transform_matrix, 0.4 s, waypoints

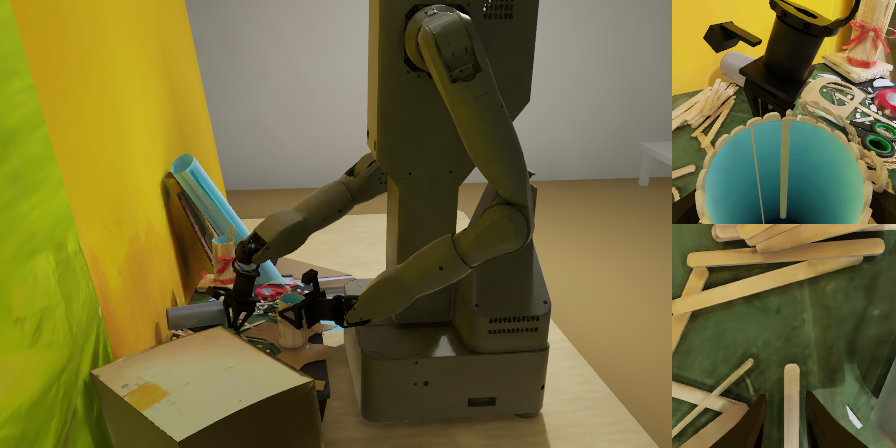R 515 23 20, 26 24 -94, 52 -85 -7, 24. L 365 97 103, 79 -58 -22, -59 -81 1, 66. Base. Camera 417 1848 979, -9 -93 -34, -99 10 0
right matrix: 0.814 0.522 0.255 0.515 0.471 -0.850 0.237 0.023 0.341 -0.072 -0.937 0.020; gripper: 0.024
left matrix: 0.180 -0.592 0.785 0.365 -0.120 -0.806 -0.580 0.097 0.976 0.010 -0.217 0.103; gripper: 0.066
base: 0.000 0.000 0.000

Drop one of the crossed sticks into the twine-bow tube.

right matrix: 0.816 0.516 0.258 0.518 0.467 -0.854 0.230 0.017 0.339 -0.067 -0.938 0.013; gripper: 0.023
left gripper: 0.026
